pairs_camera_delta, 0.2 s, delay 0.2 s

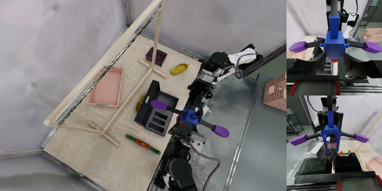R 205 46 603, -42 84 -35, -91 -40 12, 0. L 176 114 580, 40 -85 34, 92 38 -12, 62. Camera 1007, 0 -31 -95

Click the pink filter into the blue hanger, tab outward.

R: position x=+7 y=-7 z=+9 rotation rx=+0.6 ry=+0.9 rz=-2.0 | L: position x=+1 y=+0 z=+1 rotation rx=-0.1 ry=+0.1 rz=+0.2 grip=-40
